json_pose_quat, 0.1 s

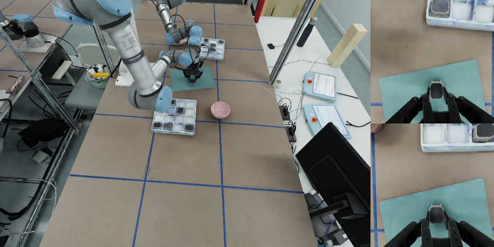R 412 -64 27, 0 0 -100, -100 2 0, 38. L 417 46 28, 0 0 -100, 100 -1 0, 38. Camera 408 -1126 995, -2 57 -82, 100 6 2
{"right": {"position": [0.412, -0.064, 0.027], "rotation": [0.000, 0.699, -0.715, 0.000], "gripper": 0.038}, "left": {"position": [0.417, 0.046, 0.028], "rotation": [0.001, 0.711, 0.703, 0.001], "gripper": 0.038}}

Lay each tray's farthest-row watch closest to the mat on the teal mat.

{"right": {"position": [0.412, -0.064, 0.030], "rotation": [-0.001, 0.700, -0.715, 0.000], "gripper": 0.053}, "left": {"position": [0.417, 0.044, 0.030], "rotation": [0.001, 0.710, 0.704, 0.000], "gripper": 0.053}}
